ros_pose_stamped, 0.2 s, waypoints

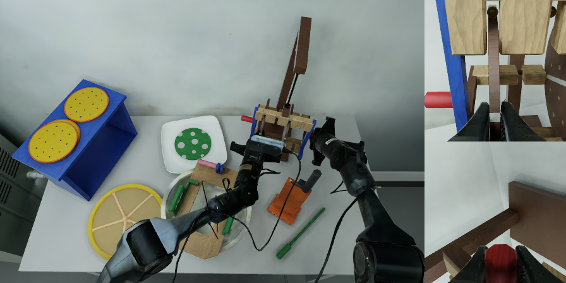R 470 -313 189, 74 3 -67, -66 22 -72, 17. L 448 -136 230, 94 -29 -16, -30 -95 -1, 6. Camera -2 -11 944, 51 2 -86, 0 -100 -2
right_pose: {position: {x: 0.4704, y: -0.3127, z: 0.1895}, orientation: {x: -0.577, y: 0.709, z: -0.242, w: 0.324}}
right_gripper: {position: 0.0170}
left_pose: {position: {x: 0.4479, y: -0.1361, z: 0.2301}, orientation: {x: 0.753, y: -0.118, z: 0.640, w: 0.093}}
left_gripper: {position: 0.0057}

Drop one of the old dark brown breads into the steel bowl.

right_pose: {position: {x: 0.4695, y: -0.3104, z: 0.1889}, orientation: {x: -0.573, y: 0.714, z: -0.238, w: 0.324}}
right_gripper: {position: 0.0000}
left_pose: {position: {x: 0.4409, y: -0.1363, z: 0.2301}, orientation: {x: 0.755, y: -0.110, z: 0.641, w: 0.086}}
left_gripper: {position: 0.0011}
